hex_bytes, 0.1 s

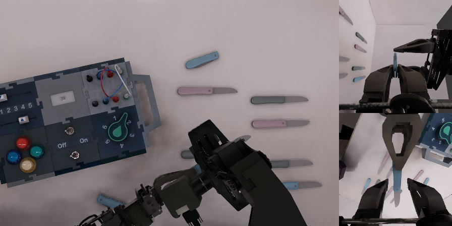R 150 646 -34, 0 100 1, -54 -1 84, 46. L 112 653 -58, 84 -1 54, -2 -100 2, 8. Camera 844, 11 99 9, 99 -11 0

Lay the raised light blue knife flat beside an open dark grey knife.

7FE80380280080080054A8008008008067FF7DFFFF
